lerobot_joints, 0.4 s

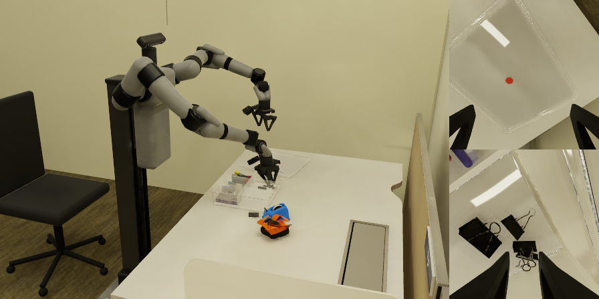R joints -46 -7 -73 -55 -47 1 -58, 478 142 29, 19 10 -98, 48 86 18, 27. L joints -18 97 -19 -110 -16 -41 -64, 362 413 196, 0 0 -100, -71 70 0, 89. Camera 943 -1638 850, -34 88 -34, 93 36 0
{"right_j1.pos": -46.2, "right_j2.pos": -6.7, "right_j3.pos": -72.8, "right_j4.pos": -54.7, "right_j5.pos": -46.6, "right_j6.pos": 0.7, "right_j7.pos": -58.0, "right_grip.pos": 30, "left_j1.pos": -18.3, "left_j2.pos": 97.1, "left_j3.pos": -18.6, "left_j4.pos": -109.6, "left_j5.pos": -16.3, "left_j6.pos": -41.0, "left_j7.pos": -64.5, "left_grip.pos": 99}

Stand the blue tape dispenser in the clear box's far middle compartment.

{"right_j1.pos": -47.0, "right_j2.pos": -5.7, "right_j3.pos": -72.9, "right_j4.pos": -56.6, "right_j5.pos": -45.8, "right_j6.pos": 1.2, "right_j7.pos": -58.9, "right_grip.pos": 30, "left_j1.pos": -18.3, "left_j2.pos": 97.1, "left_j3.pos": -18.6, "left_j4.pos": -109.6, "left_j5.pos": -16.3, "left_j6.pos": -41.0, "left_j7.pos": -64.5, "left_grip.pos": 99}
